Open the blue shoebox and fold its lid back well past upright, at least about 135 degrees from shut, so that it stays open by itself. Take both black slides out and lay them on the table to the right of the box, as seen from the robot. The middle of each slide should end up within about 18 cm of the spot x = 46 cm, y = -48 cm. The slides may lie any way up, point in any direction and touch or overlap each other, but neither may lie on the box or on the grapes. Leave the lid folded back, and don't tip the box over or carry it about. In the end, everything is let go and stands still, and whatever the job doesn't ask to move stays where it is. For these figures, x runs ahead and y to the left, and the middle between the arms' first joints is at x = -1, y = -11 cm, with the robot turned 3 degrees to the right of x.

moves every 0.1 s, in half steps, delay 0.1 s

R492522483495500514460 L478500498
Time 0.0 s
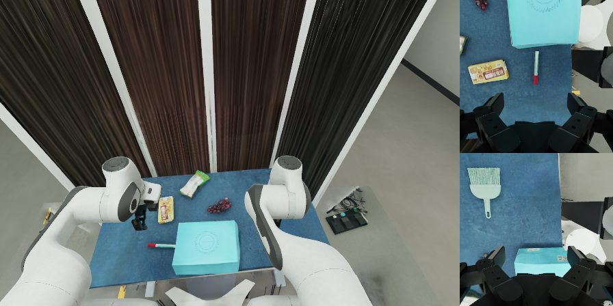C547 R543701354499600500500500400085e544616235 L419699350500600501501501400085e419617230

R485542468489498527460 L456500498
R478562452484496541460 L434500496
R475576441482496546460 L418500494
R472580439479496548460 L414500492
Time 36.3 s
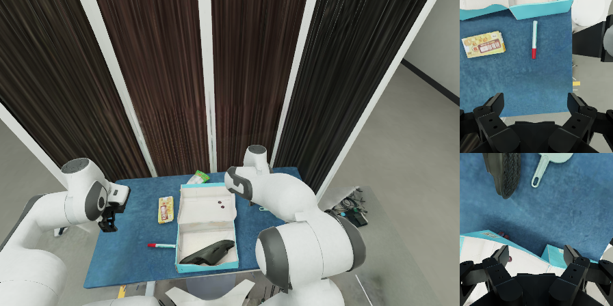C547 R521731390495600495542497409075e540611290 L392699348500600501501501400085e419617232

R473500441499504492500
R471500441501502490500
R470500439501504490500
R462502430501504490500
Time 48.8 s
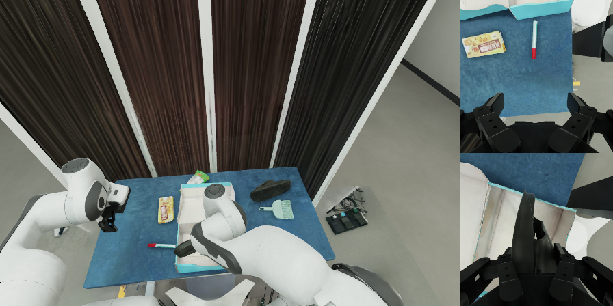C547 R490729343503600495539495408048e546610258 L392699348500600501501501400085e419617232

R494496499
R494496499
R494496499
R494496499
R494496499
R494496499
R494498499
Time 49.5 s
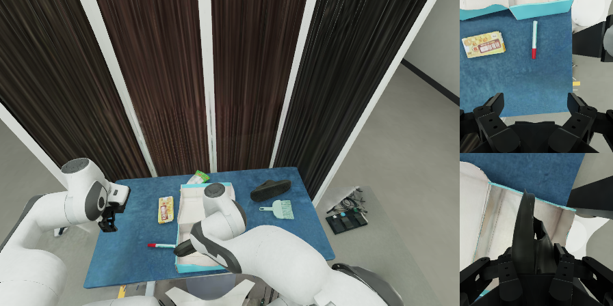C547 R490728343503600495539494408048e546610258 L392699348500600501501501400085e419617232

R496500500
hold
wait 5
R527502509
R556500519
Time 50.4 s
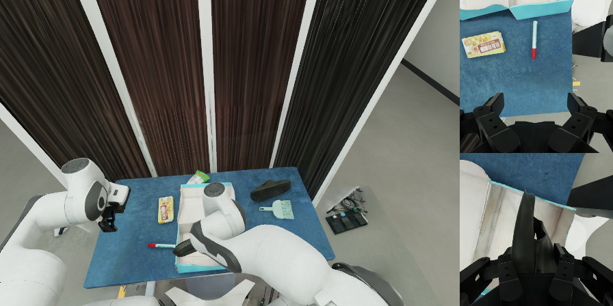C547 R490728343502600494540494408048e546609258 L392699348500600501501501400085e419617232

R582498528
R574498523
R586496522
R592496521507498495490
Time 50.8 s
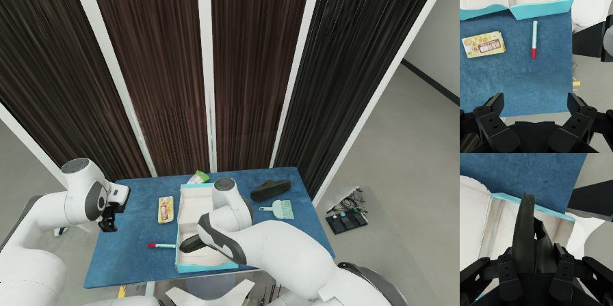C547 R497728347500600492539492408048e547609259 L392699348500600501501501400085e419617232

R604494522507498495490
R585494514507498495490
R589494514507498495490
R591492515507498495490
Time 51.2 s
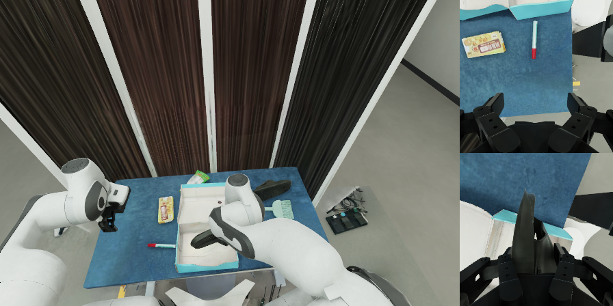C547 R508728351500600492539493408048e548610258 L392699348500600501501501400085e419617232

R603492520507498493490
R583494512507498495490
R587494514507498495490
R589494514507498495490
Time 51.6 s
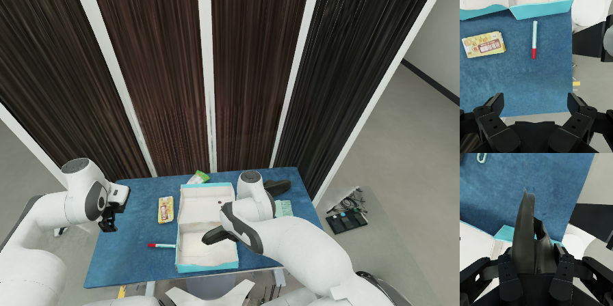C547 R519727355501600493539493408048e549610257 L392699348500600501501501400085e419617232

R601494518507498493490
R581494514505498492490
R583492516505498494490
R584490522507498495490
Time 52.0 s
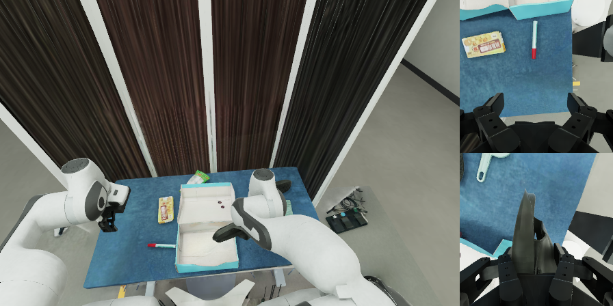C547 R531727357501600493538493408048e549610257 L392699348500600501501501400085e419617232

R596490527507498493490
R578492523505498492490
R582494526505498492490
R586496530505498492490
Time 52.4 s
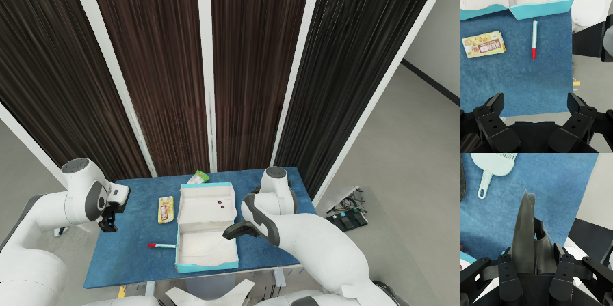C547 R541726360501600494538494408048e550610257 L392699348500600501501501400085e419617232

R597498535503498492490
R580498530503498494490
R581500532503498492490
R585500532503498492490
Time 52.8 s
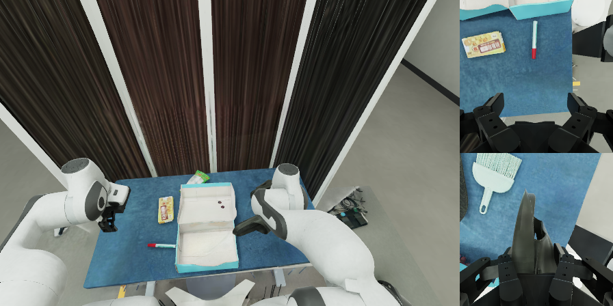C547 R552725363501600495538495408048e550610259 L392699348500600501501501400085e419617232

R597500537503498492490
R579502532503498492490
R574526529503498492490
R566548528503496492490
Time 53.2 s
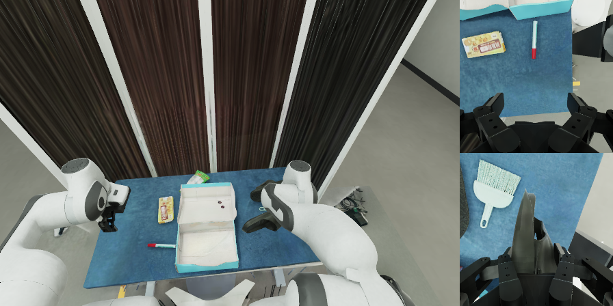C547 R563725367501600495537495407048e550609264 L392699348500600501501501400085e419617232

R564564528505496492490
R550582523505496492490
R535594517503498492490
R519604512503498492490
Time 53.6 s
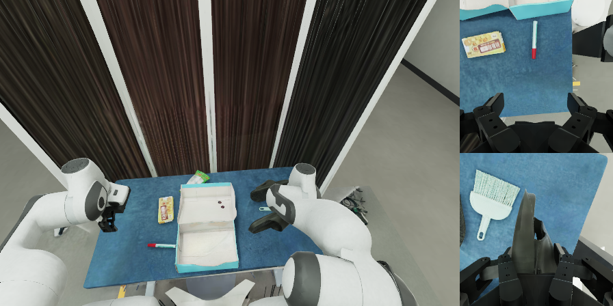C547 R570733369502600495538495408048e550609272 L392699348500600501501501400085e419617232

R509580507503498494490
R504580504504498496490
R501572506506498499490
R499570506506498499490
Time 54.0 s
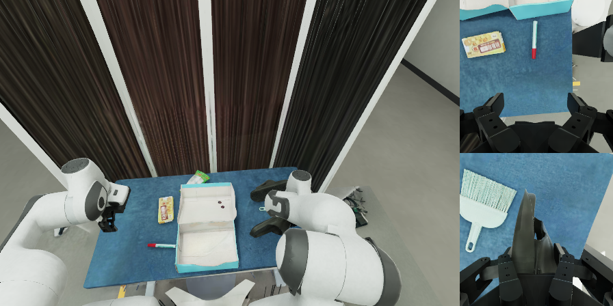C547 R572745370505600494538492408048e549610283 L392699348500600501501501400085e419617232

R500564504506498499490
R500554502
R498546504506498501490
R496538504506498501490
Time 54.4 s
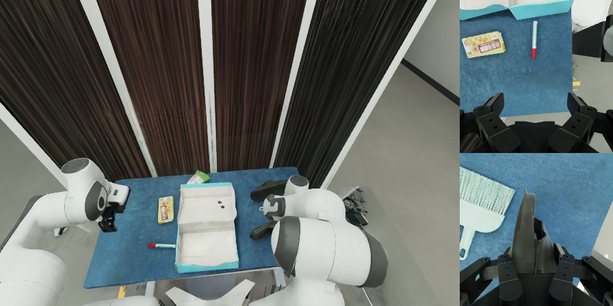C547 R572754370505600494538492408048e548612291 L392699348500600501501501400085e419617232

R494530503506498501490
R494526503506498501490
R494524503506498501490
R493524505506498499490
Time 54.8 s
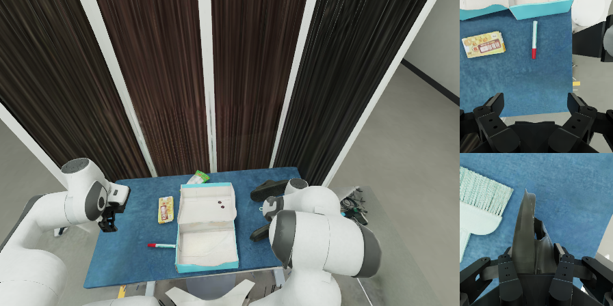C547 R573758370505600493538492408048e548613295 L392699348500600501501501400085e419617232

R491524505506498499490
R491520505506498499490
R489514505506498501490
R489508505506500501490
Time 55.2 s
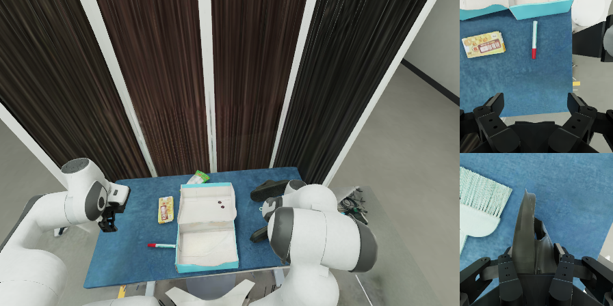C547 R573760370505600493538492408048e548614297 L392699348500600501501501400085e419617232

R489506505508498501490
R491504507508498501490
R491504505508498501490
R491504505506498501490
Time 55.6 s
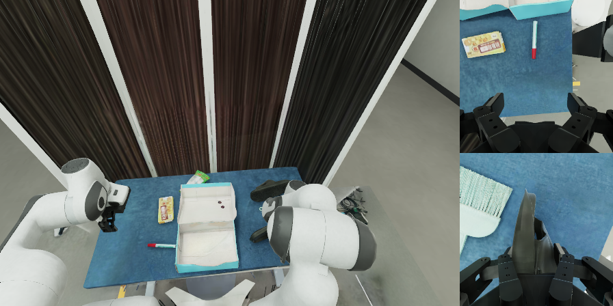C547 R573761370505600494538492408048e548614298 L392699348500600501501501400085e419617232

R492504503506498499490
R492504503506498499490
R492504503506498499490
R492504503506498499490
R492504503506498499490
R492504503506498499490
R492504501
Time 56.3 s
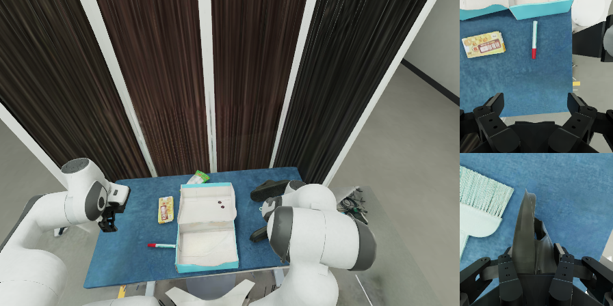C547 R573761370505600495539493408048e548614298 L392699348500600501501501400085e419617232

R494504497
hold
hold
R504498498
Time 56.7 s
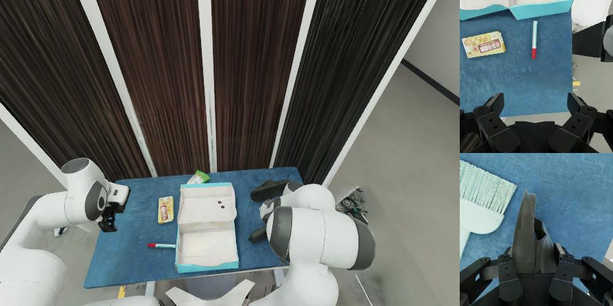C547 R571762370505600496540495408048e547614298 L392699348500600501501501400085e419617232

R504498500
R504498500
R504498500
R504498500
R502498500
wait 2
R502498500500502500524
R504498500500502500524
R504498500500502500524
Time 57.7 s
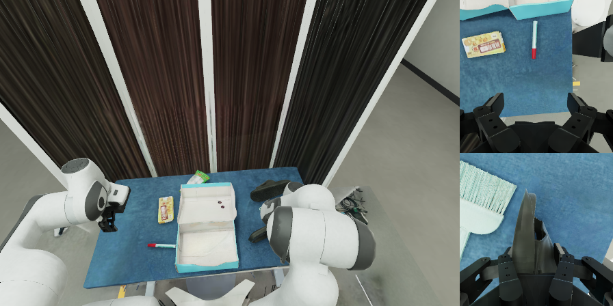C547 R571762370505600497539495408051e547614298 L392699348500600501501501400085e419617232

R502498500500502500518
R502498500500502500510
hold
hold
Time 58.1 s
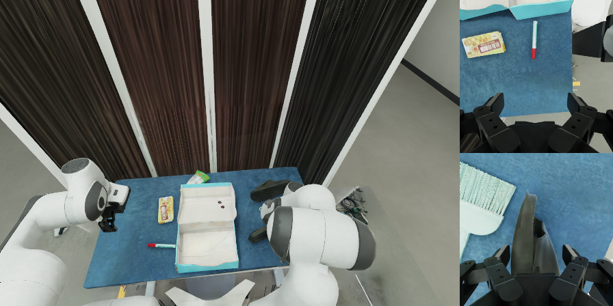C547 R572762370505600497539495408072e548614298 L392699348500600501501501400085e419617232

hold
hold
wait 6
R500458500
R500418500
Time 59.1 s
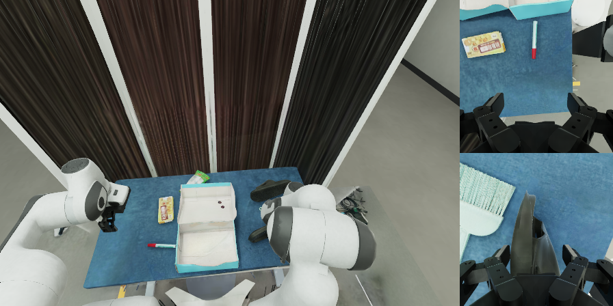C547 R572762370505600497538495408072e548613297 L392699348500600501501501400085e419617232

R498380498
R499356494
R501346490
R501346486
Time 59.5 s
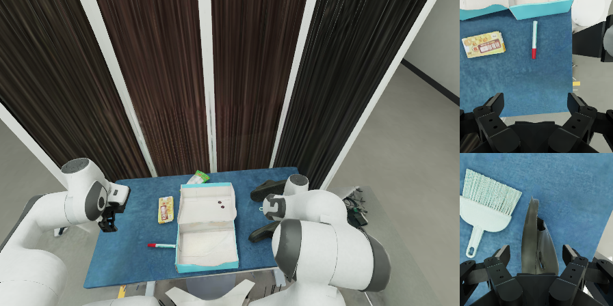C547 R572748372506600497539495408072e549611286 L392699348500600501501501400085e419617232

R500352484
R498358484
R498402484
R497444486
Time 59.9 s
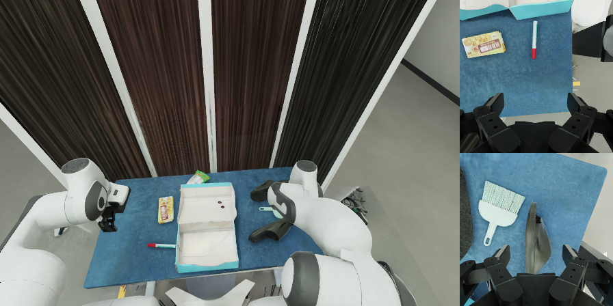C547 R572726372505600499538497408072e550609269 L392699348500600501501501400085e419617232

R497480486
R497502486492498499500
R497506488492498499500
R499506488492498499500
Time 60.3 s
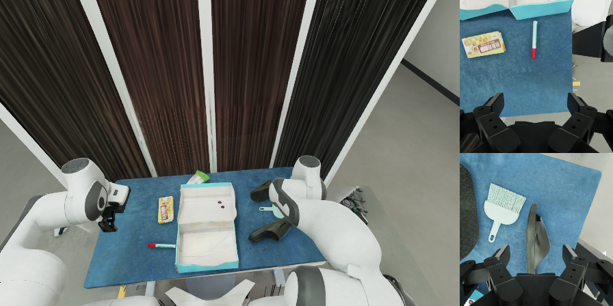C547 R572721372505600500538498408072e550609264 L392699348500600501501501400085e419617232

R499506490494498499500
R499506490494500499500
R499506490494500499500
R499506490494500499500
R499506490494498499500
R499506490494498499500
R499506492
R499506494
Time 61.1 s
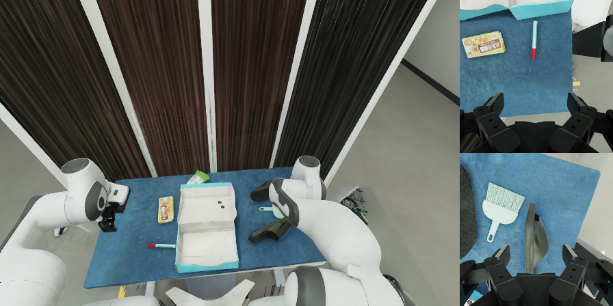C547 R572721371505600499538497408072e550609264 L392699348500600501501501400085e419617232

R499504494
R498504496
R498504496
R500504496
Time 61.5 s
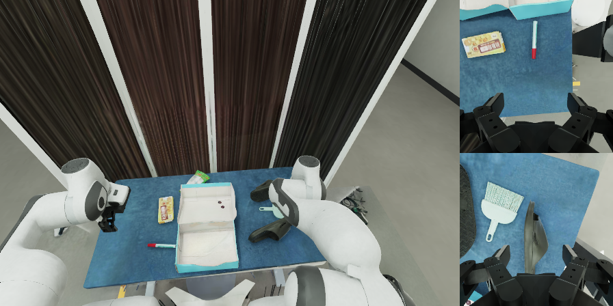C547 R572721371505600498538496408072e550609264 L392699348500600501501501400085e419617232

R500504496
R500504496
R500504496
R500504496
R500504498
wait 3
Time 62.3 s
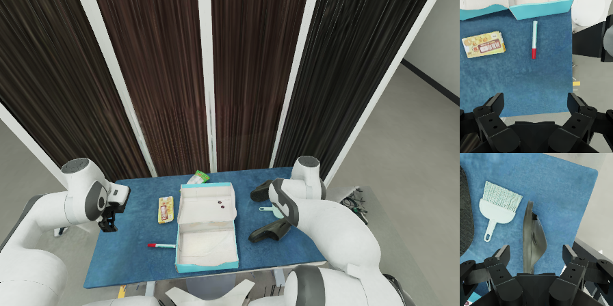C547 R572721370505600497538495408072e550609265 L392699348500600501501501400085e419617232

hold
hold
hold
hold
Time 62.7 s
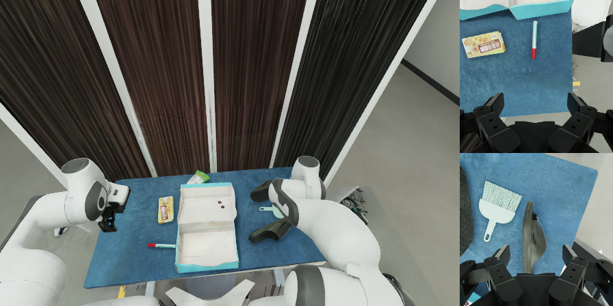C547 R572722370505600497538495408072e550609265 L392699348500600501501501400085e419617232

hold
hold
hold
hold
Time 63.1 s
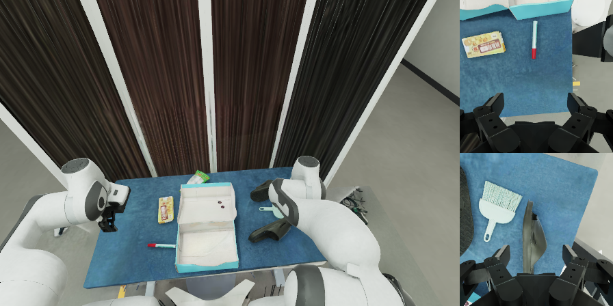C547 R572722370505600497539495408072e550609265 L392699348500600501501501400085e419617232

hold
hold
hold
hold
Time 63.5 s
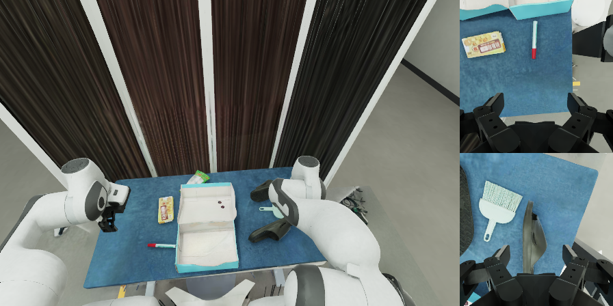C547 R572721370505600497539495408072e550609265 L392699348500600501501501400085e419617232

done
